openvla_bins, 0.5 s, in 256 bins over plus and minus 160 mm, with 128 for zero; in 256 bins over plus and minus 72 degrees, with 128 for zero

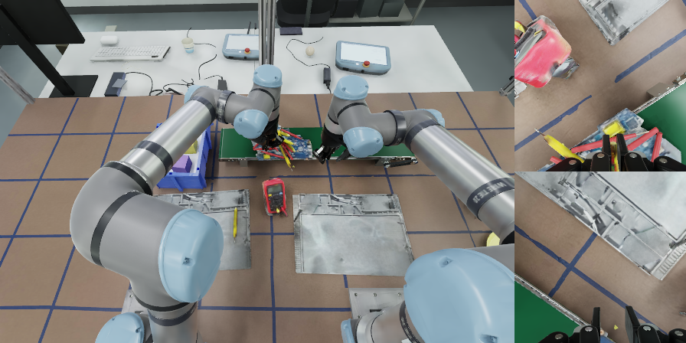R 233 -46 880, 1 50 87, -79 53 -29, 26. L 31 -89 924, 1 51 86, -83 -47 29, 10. Camera 930, -1 -50 -87

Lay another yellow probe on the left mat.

82 48 177 128 117 109 77 52 202 87 127 170 196 0
